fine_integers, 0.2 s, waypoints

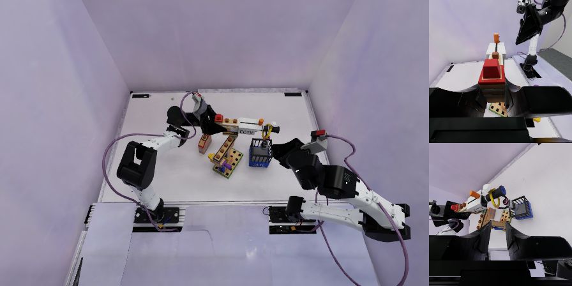R 179 -199 309, 94 11 -34, -13 -77 -63, 35. L 300 -5 288, -14 -98 12, -99 14 0, 31. Camera -178 27 953, 51 1 -86, 0 -100 -2
17921,-19924,30920,-21374,6737,-14432,3460,29970,-467,28764,10203,-11728,11505,3116

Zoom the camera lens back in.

19163,-19324,31222,-20880,6761,-14763,3406,30166,-375,26990,10727,-11449,10825,0
